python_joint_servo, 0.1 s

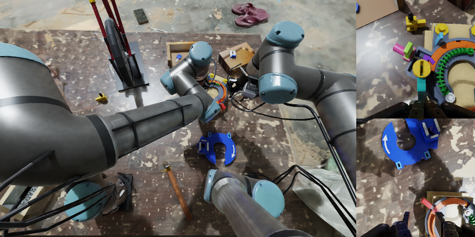R joints 77 -104 120 -106 -90 11, 398 -262 218, 1 0 -100, 41 91 0, 43. L joints 37 -69 102 -135 -84 -209, 508 -104 119, 20 -10 -97, -41 -91 1, 0. Camera 82 12 780, 36 -3 -93, -1 -100 2
right.servo_j([1.345, -1.812, 2.087, -1.854, -1.575, 0.197])
right.gripper.move(0.043)
left.servo_j([0.642, -1.206, 1.788, -2.360, -1.463, -3.643])
left.gripper.move(0.000)

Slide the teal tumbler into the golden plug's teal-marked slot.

left.servo_j([0.647, -1.196, 1.776, -2.357, -1.464, -3.638])
